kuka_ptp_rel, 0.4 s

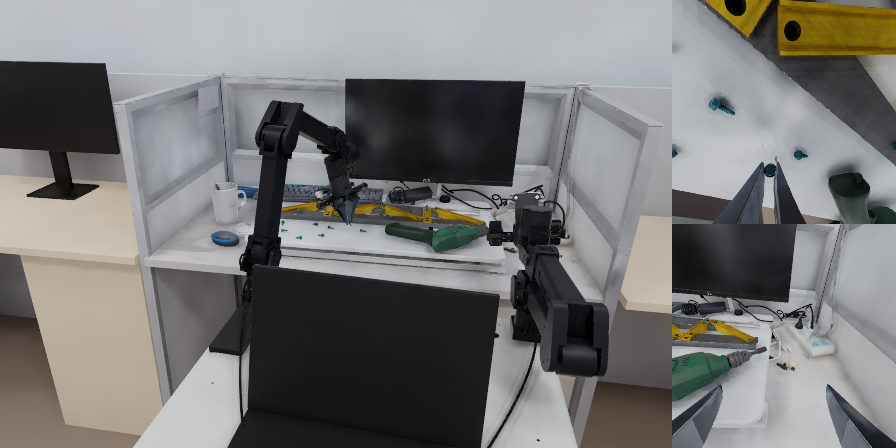R joints 6 2 2 -4 5 -6, 243 -293 111, 99 2 -11, 3 -99 11, 88. L joints -18 104 80 -55 8 -63, 353 163 41, 9 -20 -98, 70 -68 20, 9. Camera -964 -97 593, 90 20 -39, 22 -98 1

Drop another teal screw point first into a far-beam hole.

L: PTP_REL {A1 -1.74, A2 0.84, A3 1.75, A4 7.21, A5 -4.05, A6 4.01}
L: GRIP(0.0)
